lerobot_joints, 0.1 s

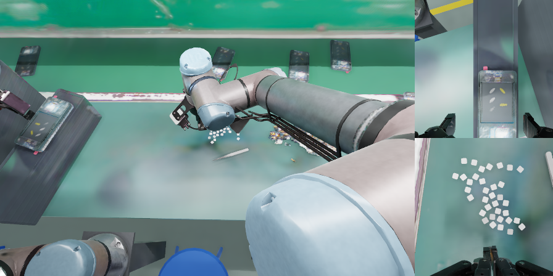R joints 113 -71 111 -129 -90 -75, 445 24 50, 0 0 -100, -99 -14 0, 4. L joints 98 -105 112 -97 -89 27, 359 495 263, 0 0 -100, 31 95 0, 88. Camera 71 -16 754, 41 2 -91, 2 -100 -1
{"right_j1.pos": 112.6, "right_j2.pos": -71.0, "right_j3.pos": 110.7, "right_j4.pos": -129.0, "right_j5.pos": -90.2, "right_j6.pos": -74.6, "right_grip.pos": 4, "left_j1.pos": 98.2, "left_j2.pos": -104.6, "left_j3.pos": 111.5, "left_j4.pos": -96.8, "left_j5.pos": -89.4, "left_j6.pos": 27.0, "left_grip.pos": 100}

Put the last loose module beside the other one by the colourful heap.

{"right_j1.pos": 109.5, "right_j2.pos": -72.8, "right_j3.pos": 113.4, "right_j4.pos": -130.0, "right_j5.pos": -90.3, "right_j6.pos": -77.7, "right_grip.pos": 0, "left_j1.pos": 98.2, "left_j2.pos": -104.6, "left_j3.pos": 111.5, "left_j4.pos": -96.8, "left_j5.pos": -89.4, "left_j6.pos": 27.0, "left_grip.pos": 100}
